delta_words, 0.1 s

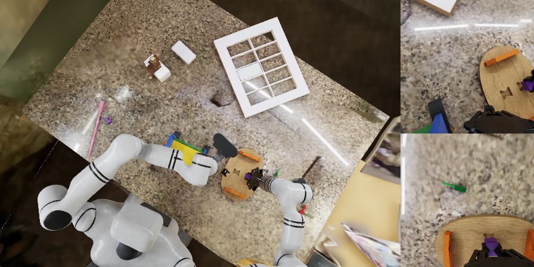R 203 1121 -48, -25 96 11, -39 0 -92, 20. L 94 1117 -6, 26 97 0, 69 -18 -70, 3. Camera 1163, 1 99 11, 100 -1 0

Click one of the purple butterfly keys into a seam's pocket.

R left 1 down 7 near 1 tipaway 0 close 20 L right 0 open 1
